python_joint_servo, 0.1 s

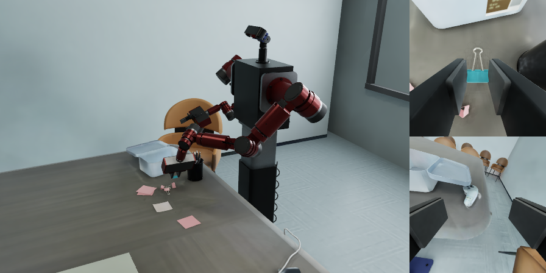R joints 51 -93 77 117 -50 -16 -155, 284 -429 139, 92 0 -38, 11 -96 27, 78. L joints -129 -100 144 -55 -51 60 47, 485 46 52, 2 -60 -80, -100 -3 0, 23. Camera 939 1740 890, -32 -88 -34, -94 34 0
right.servo_j([0.890, -1.619, 1.341, 2.045, -0.870, -0.271, -2.699])
right.gripper.move(0.078)
left.servo_j([-2.259, -1.751, 2.508, -0.960, -0.898, 1.055, 0.816])
left.gripper.move(0.023)

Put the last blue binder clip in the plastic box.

left.servo_j([-2.267, -1.737, 2.515, -1.008, -0.896, 1.081, 0.780])
left.gripper.move(0.000)
